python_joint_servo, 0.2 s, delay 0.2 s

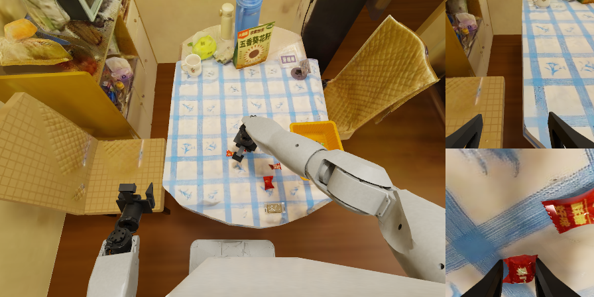R joints -40 -10 76 39 54 22 52, 573 -45 14, 0 0 -100, 47 88 0, 28. L joints -40 7 11 -108 10 7 8, 348 344 188, 89 0 -47, 0 -100 0, 61. Torso joints -89. Base. Head 0 66. Camera 161 59 959, 40 0 -92, 0 -100 0
right.servo_j([-0.702, -0.178, 1.324, 0.684, 0.934, 0.386, 0.908])
right.gripper.move(0.028)
left.servo_j([-0.698, 0.128, 0.198, -1.881, 0.166, 0.121, 0.146])
left.gripper.move(0.061)
torso.move(-0.089)
base.move(0.000, 0.000, 0.000)
head.move(0.000, 1.159)

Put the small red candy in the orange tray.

right.servo_j([-0.700, -0.189, 1.322, 0.714, 0.932, 0.382, 0.926])
right.gripper.move(0.023)
head.move(0.000, 1.160)
